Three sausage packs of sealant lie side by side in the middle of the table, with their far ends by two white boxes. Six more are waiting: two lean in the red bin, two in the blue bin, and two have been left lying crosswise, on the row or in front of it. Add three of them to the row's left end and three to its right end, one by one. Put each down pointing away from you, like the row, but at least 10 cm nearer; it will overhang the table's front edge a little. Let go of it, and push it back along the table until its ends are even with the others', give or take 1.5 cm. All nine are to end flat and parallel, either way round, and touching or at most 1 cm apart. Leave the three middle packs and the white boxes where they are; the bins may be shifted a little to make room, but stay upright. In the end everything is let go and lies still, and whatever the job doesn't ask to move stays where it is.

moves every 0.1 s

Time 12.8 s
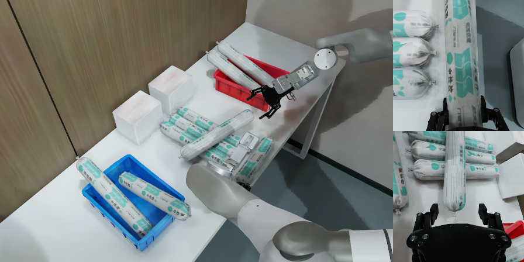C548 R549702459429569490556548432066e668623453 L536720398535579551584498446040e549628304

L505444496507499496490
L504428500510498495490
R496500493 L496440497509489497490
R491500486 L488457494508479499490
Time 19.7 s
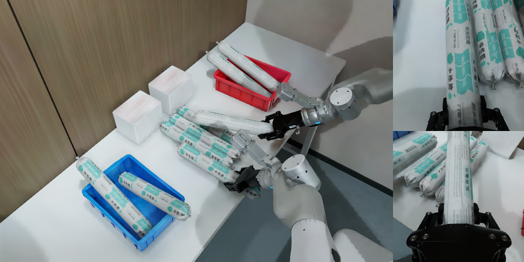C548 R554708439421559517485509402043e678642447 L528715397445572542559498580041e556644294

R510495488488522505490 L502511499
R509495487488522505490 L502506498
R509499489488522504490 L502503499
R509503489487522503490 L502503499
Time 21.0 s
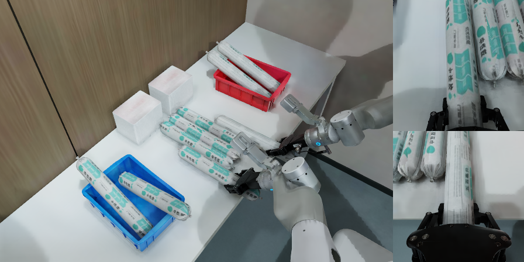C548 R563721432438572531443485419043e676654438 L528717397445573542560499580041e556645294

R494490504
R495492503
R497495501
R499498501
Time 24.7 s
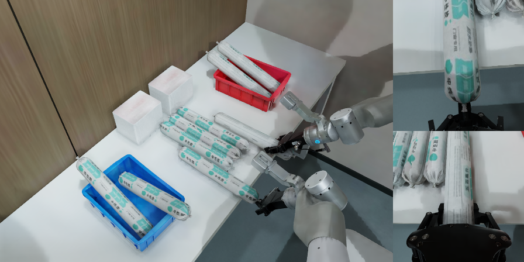C548 R562719432437571531443485419043e676654438 L547725383455582534560499580000e558647287

L482491515e493491512
L476490519
L475492520
L475493520
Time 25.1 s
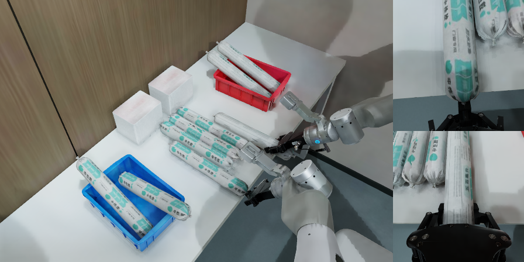C548 R562719432437571531443485419043e676654438 L539723389455583534560499580000e556644292

L476495519
L477497519
L477497518
L477497518
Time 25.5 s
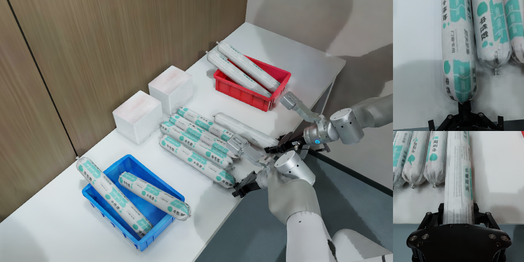C548 R562719432437571531443485419043e676654438 L530723396455583534560499580000e555643298

L477496518
L482496515
L486496512
L492497506
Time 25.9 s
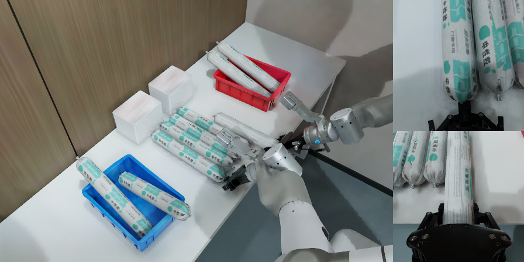C548 R562719432437571531443485419043e676654438 L524722401455582534560499580000e555642303

L496497503
L498498502
L498498501
L498498501
L498498501
L498498501
L498498501
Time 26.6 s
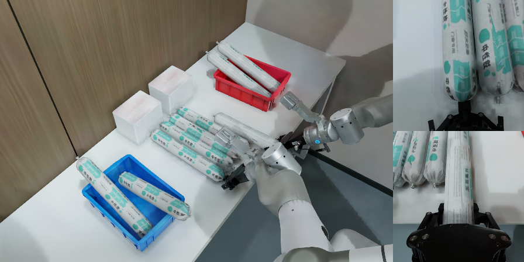C548 R562719432437571531443485419043e676654438 L524722401455582534560499580000e555642303

hold
hold
hold
R499503501 L506486492499500500540
R497505501501500501490 L512471485499500500540
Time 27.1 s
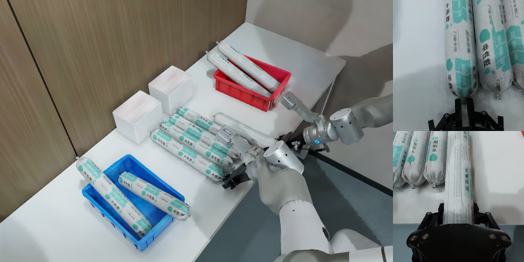C548 R561719433436570532443485419043e676654438 L525718399454582534559500581018e554640301

R498508501502500502490 L497456481499501497540
R499511498 L479448477497502495536
R502510498 L465441477496501496523
R502505498 L466442478496501496512
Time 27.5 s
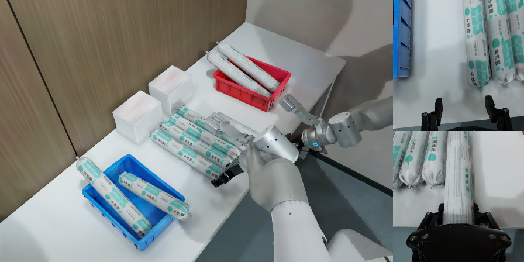C548 R560721433435569532443485419043e676655437 L518697390462588530561500579062e548630292

R501503499500500500517 L461448475496500496500
R501503499500500500517 L456454471496500495500
R511502491499500498514 L448479466495500494500e494473488
R523503482499500496500 L445500464495501494500e496480495
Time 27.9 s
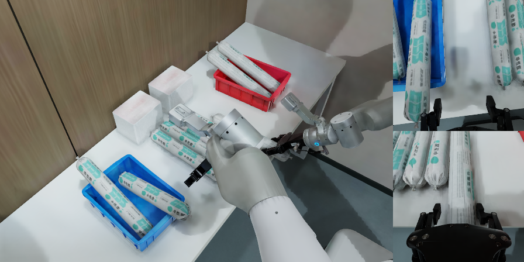C548 R562719432435568533443485419058e676655437 L500684378471592526564499577064e545619287

R532507477499499491500 L453514465494500495500
R537512473499499486500 L464518472495499495500
R538512471500498484500 L478516482496500496500
R538512471500498484500 L486512488498500498500
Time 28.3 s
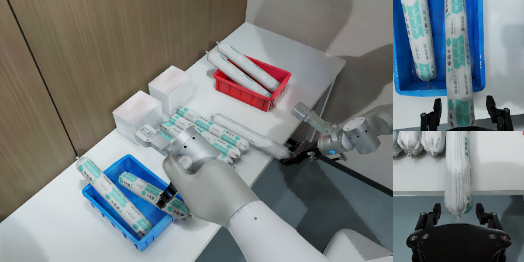C548 R576721423448578534442496419058e679655437 L487689367476595520564499577064e545617288

R524514480499498490460 L495506495e498489503
R511516488499499497460 L500504497e498487502
R505516497499500498460 L498500497
R502514500499499498473
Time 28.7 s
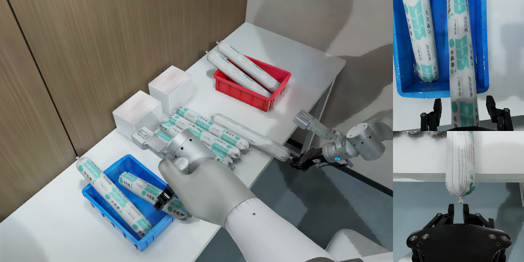C548 R579725419451581533442498418007e679656436 L486690367477595520564499577064e544614288

R497509504500500498487 L501502499
R494506507 L501502499
R492502507 L501502499e499490502
R493500508 Le498488502
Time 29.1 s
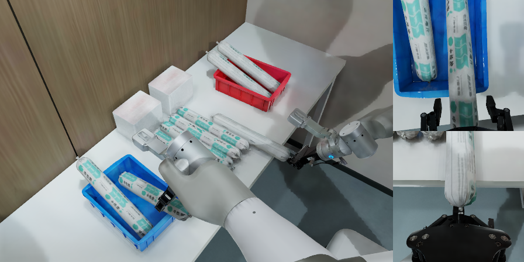C548 R575725422452581533442499418000e676656436 L486691366477595520564499577064e544613288

R489498509 L498498499
R485496513
R481496516
R479498518
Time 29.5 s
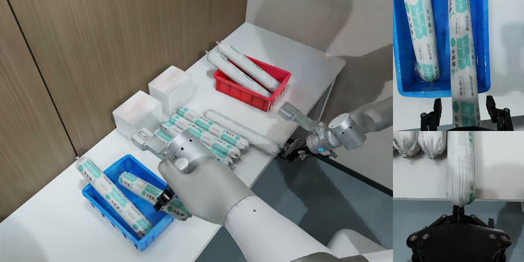C548 R568723427452581533443499418000e671654436 L486691366477595520564500577064e544612289

R479500517 Le499489503
R481502517 Le499488503
R483504516 L499498499
R483504516
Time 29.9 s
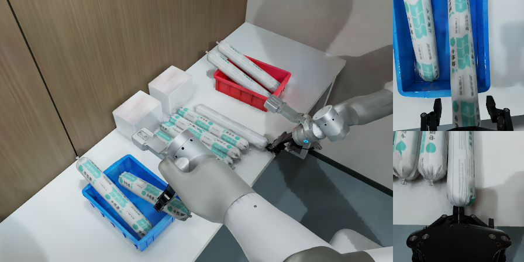C548 R559722433451581533443499418000e664652436 L486691366477595520564500577064e544609289

R483504516
R483505516
R488505513
R492504509 Le499491504
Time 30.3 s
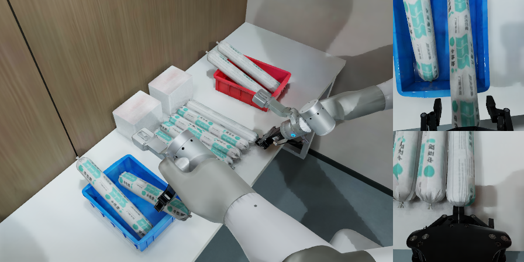C548 R551722438451581533442499418000e659651435 L486691366477595520563499577064e544609289

R497504504 Le499491504
R501505502 L498498500
R503505501
R504505500
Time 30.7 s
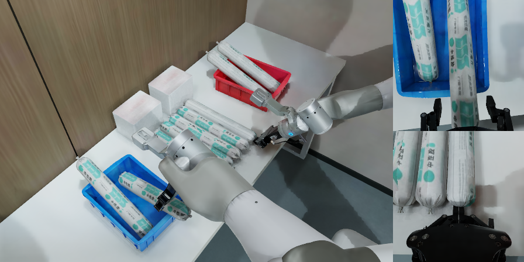C548 R550722439451581533442499418000e657650434 L486690367477595520564500577064e544607289

R504505500
R503505500
R503504500
R503503500
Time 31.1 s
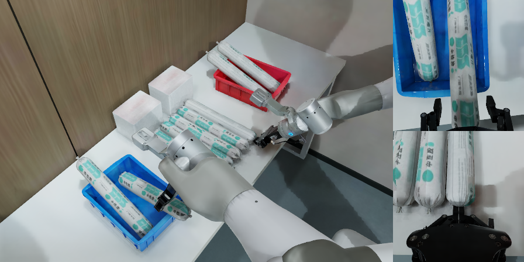C548 R550722439452581533442499418000e657650434 L486691366477595520564500577064e543607289

R502502500
R501502499
R501501500
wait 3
R508486497500499501540 L499506501
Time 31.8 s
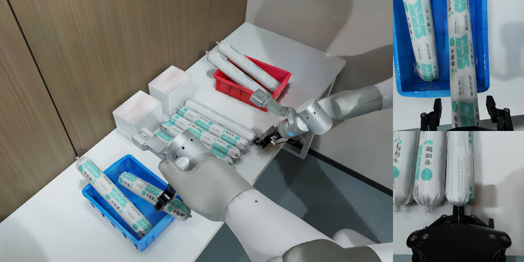C548 R551723439452581533442499418000e657650434 L486691366477595520564500577064e543607290

R516472495500499501540 L498511502499500499500
R508464520502499504540 L498516502
R498462544504499507532 L498519503
R495462561506500508519 L498520503
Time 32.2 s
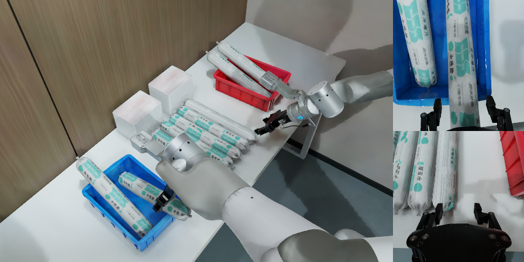C548 R554710449447578534444498417055e665646442 L484696368477595520564499577064e543609294

R494464560506499508508 L497520502
R495473564506500507500 L497518502
R495480568505500507500 L498517501e501502511
R496491569505500507500 L499513501e501499509
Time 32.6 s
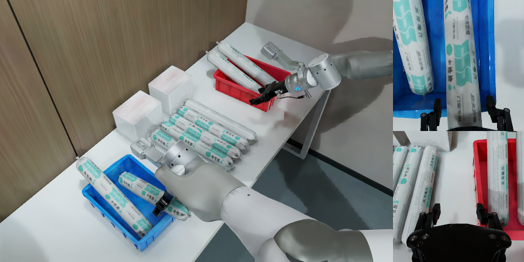C548 R551700475438569538446498416059e669639447 L483703369478596519564499577064e544611298

R497498570506500506500 L498507500
R498504558505500504500 L498503500
R497503548504501504500 L499502499
R497502531502500503500 L500501499500499500460
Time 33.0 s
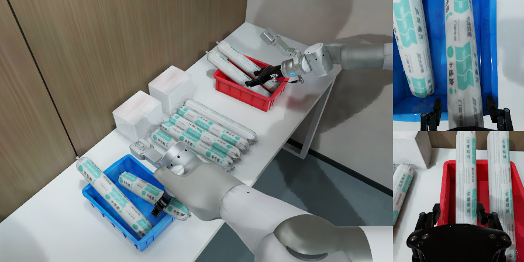C548 R549702497434563541447499415059e666637447 L483704370477595519563499577058e544611299

R498501523502500502500 L501501499500500500460
R497499512 L501501499500500500460
R498498503 L500501499500500500460
R498497500 L500501499500500500460
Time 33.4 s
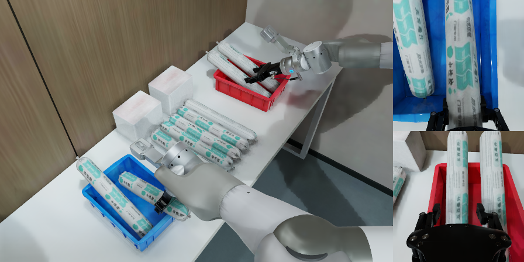C548 R549703501433561542446499416059e664637447 L483704370477595519563499577041e544611299

R498497500 L500501499500500500460
R498497500 L502492498504500505460
R498497500 L504483497509500510490
R498497500 L506472495513500514490
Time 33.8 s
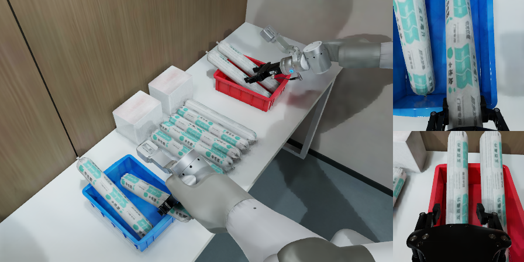C548 R549703501433561542447499415059e664637447 L485702368468591526564500577041e544610289

R499498500 L503462498517500518490
L511464503518500518490
L521471506517500518490
L539495516512500512490
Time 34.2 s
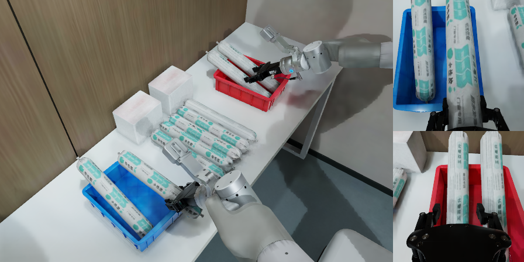C548 R549702501433561542447499415059e664636447 L491691369446572543563500578041e547610272

L550515522507499506490
L556526527504501503490
L555525530504502503490
L551527528503501502490
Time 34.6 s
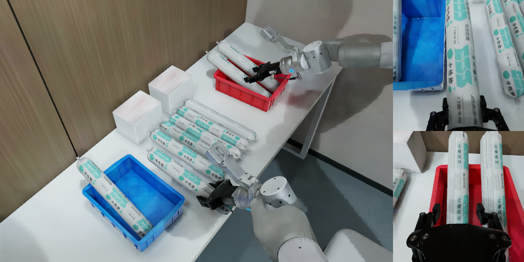C548 R549702501433561542447499415059e664636447 L511702378441566546561500579041e547618278

L549530527502500501490
L532531520499501498490
L515530512496501494490
L500520505496499495490
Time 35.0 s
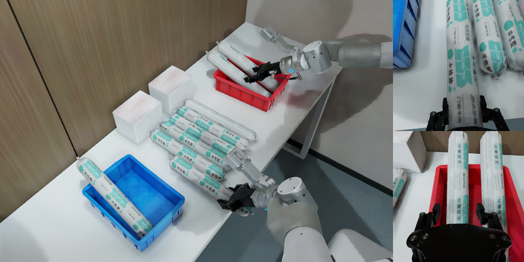C548 R549702501433561542447499415059e664636447 L523716383445572543561500579041e547626288

L498511506498500497490
L498501508
L499498505
L499496504
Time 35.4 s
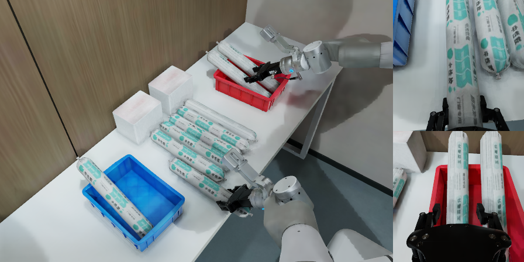C548 R549702501433561542447499415059e664636447 L522718384447573542561500579041e547627290

L499497504
L499497504
L499497503
L499497502
L499498502
L498498501
L499498501
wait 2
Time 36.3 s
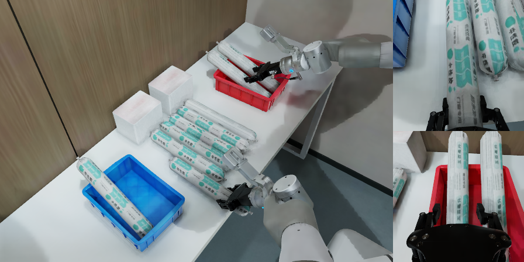C548 R549702501433561542447499415059e664636447 L522718384447573542562499579041e547627290

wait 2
L499504501502500502490
L499508503504500504490
L502510500
L504508498
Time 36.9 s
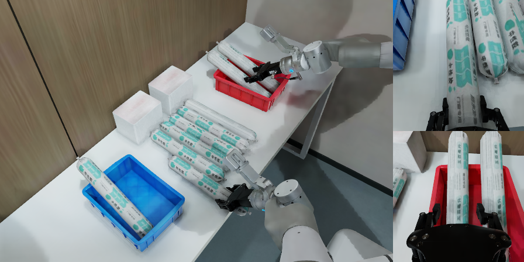C548 R549702501433561542447499415059e664636447 L522719385444570545562499579041e548629291

L502503499499500500518
L501502499499500500518
L501502499500500500515
L502504498
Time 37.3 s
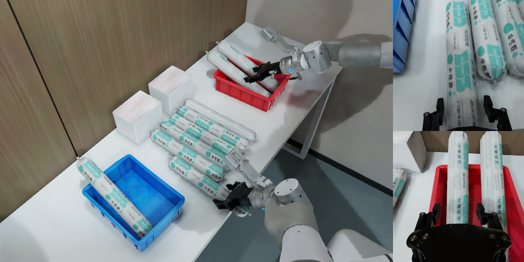C548 R549702501433561542447499415059e664636447 L521718386443569545561499579057e548629291

L503505497
L502504497
L502503498
L511500491499500499500
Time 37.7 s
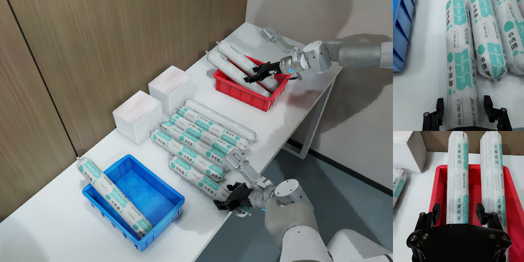C548 R549702501433561542447499415059e664636447 L522719385444569545561499579057e548629290

L520497483498500498500
L529500475496500495500
L533504470494500492500
L536506468493500491500
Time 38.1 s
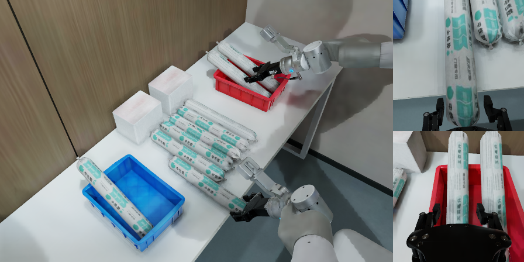C548 R549702501433561542447499415059e664636447 L535720376450577540561499579057e548627285

L535505468493500491500
L523508480496501495460
L509511491499500499460
L501510498499500500460
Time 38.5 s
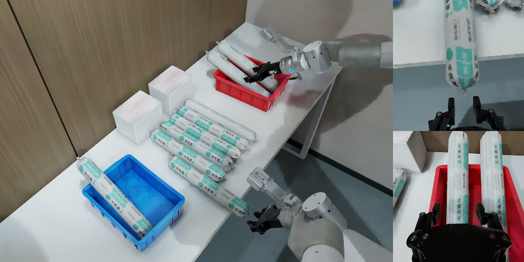C548 R549702501433561542447499415059e664636447 L543723369455581536561499579020e548627282

L497507503500500500473
L493503507500500500487
L490501508
L489496510
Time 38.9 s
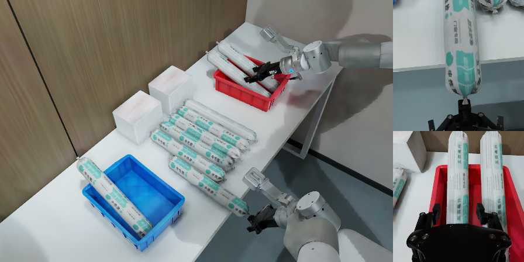C548 R549702501433561542447499415059e664636447 L540725370455582536561499579000e548628284

L488492511
L486490514
L483490516
L477489521
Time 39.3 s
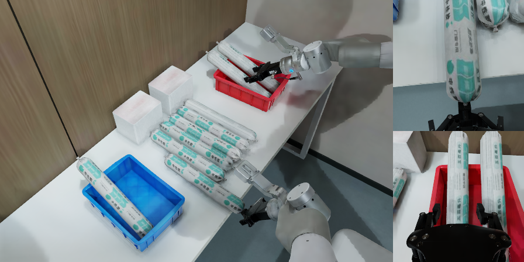C548 R549702501433561542447499415059e664636447 L536723374456583535562499579000e548627285

L475491522
L476493522
L477495521
L478496521
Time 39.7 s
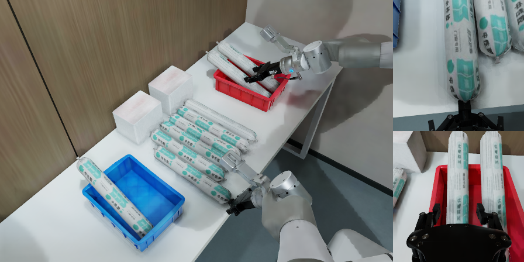C548 R549702501433561542447499415059e664636447 L527722381456582535562499579000e547626290

L478495520
L478495520
L477496520
L482496517
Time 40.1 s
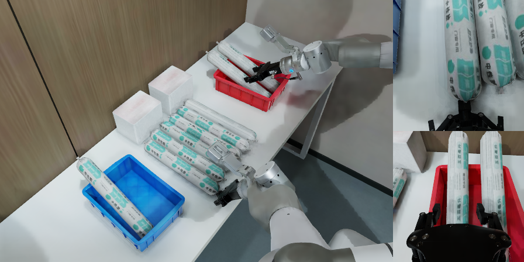C548 R549702501433561542447499415059e664636447 L518722389455582535562499579000e547626297

L487495513
L493496508
L496497504
L498497502
